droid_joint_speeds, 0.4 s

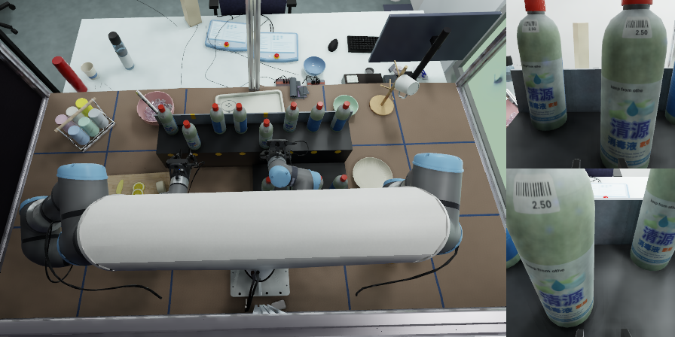R joints 19 -56 112 -92 58 75, 474 -85 217, 70 -1 -71, -1 -100 0, 36. L joints -16 -90 -113 -131 -32 -69, 481 322 216, 94 -1 -34, -1 -100 -1, 37. Camera -149 16 1496, 39 0 -92, -3 -100 -1

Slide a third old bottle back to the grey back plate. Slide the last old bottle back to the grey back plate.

[0.00, 0.04, -0.04, -0.01, 0.00, 0.00, 0.58, 0.01, -0.04, 0.00, 0.04, 0.00, 0.00, 0.58]
